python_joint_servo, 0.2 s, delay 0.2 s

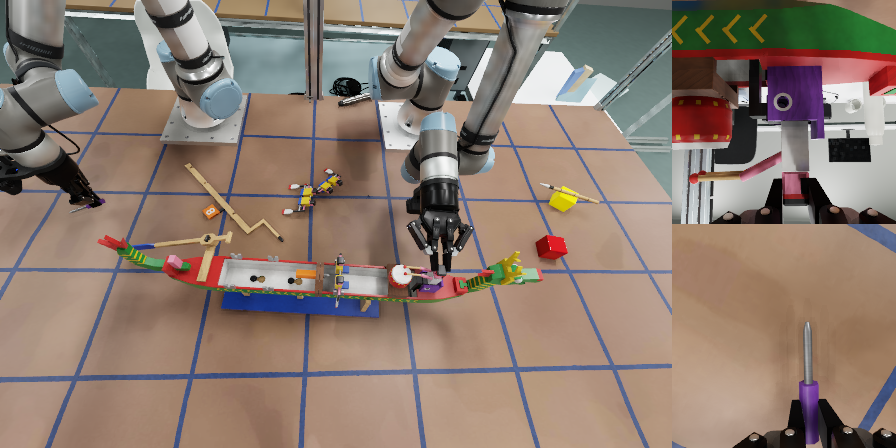R joints 43 -82 133 -142 -89 13, 374 -582 40, 1 -1 -100, -87 -49 0, 13. L joints -84 -122 -134 61 79 182, 618 260 201, 96 -7 -27, 7 100 -1, 18. Camera 816 17 706, -50 7 -86, 2 100 6
right.servo_j([0.742, -1.440, 2.326, -2.485, -1.555, 0.226])
right.gripper.move(0.013)
left.servo_j([-1.462, -2.123, -2.346, 1.058, 1.382, 3.173])
left.gripper.move(0.018)

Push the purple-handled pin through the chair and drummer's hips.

right.gripper.move(0.000)
left.servo_j([-1.457, -2.132, -2.347, 1.067, 1.380, 3.175])
left.gripper.move(0.000)
